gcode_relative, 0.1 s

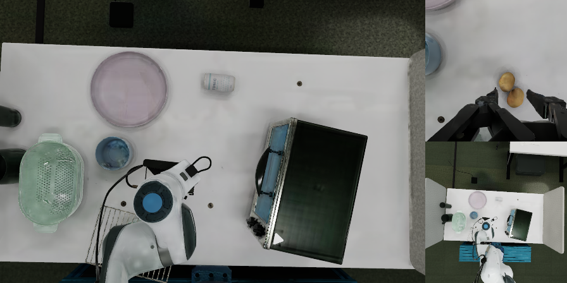R 402 127 79, -1 0 -100, -8 -100 0, 51. Camera 504 28 935, 4 -2 -100, 2 -100 3

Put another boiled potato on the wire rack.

G91 G1 X0.1 Y0.1 Z0.5 A0.0 B0.0 C0.0 S51.6
